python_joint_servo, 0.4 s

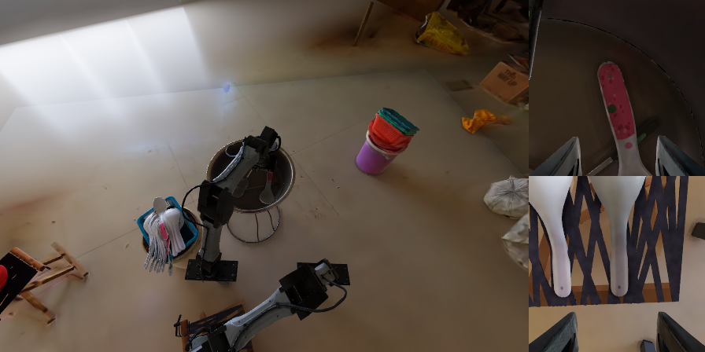R joints 122 120 95 -57 0 13, -225 140 438, -7 13 -99, 95 32 -3, 51. L joints -27 117 113 -66 2 -12, 415 10 539, 27 -17 -95, -28 -96 10, 47. Camera -133 8 1352, 52 2 -85, 3 -100 0
right.servo_j([2.123, 2.087, 1.656, -0.996, 0.005, 0.226])
right.gripper.move(0.051)
left.servo_j([-0.472, 2.050, 1.964, -1.155, 0.028, -0.216])
left.gripper.move(0.047)

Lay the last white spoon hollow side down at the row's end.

left.servo_j([-0.499, 2.060, 1.959, -1.192, -0.013, -0.372])
left.gripper.move(0.048)
